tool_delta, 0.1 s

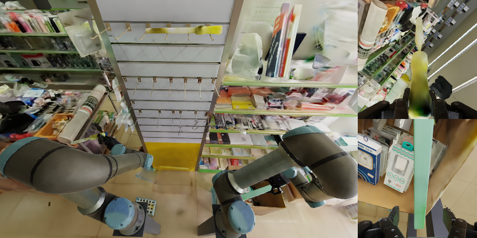R 634 1082 289, -45 88 -13, 28 0 -96, 70. L -533 772 537, -82 -7 57, -31 -78 -54, 31. Camera 2110, 0 74 67, 100 0 0

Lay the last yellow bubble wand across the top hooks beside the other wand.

R500500500500500500501 L440552489494496505469
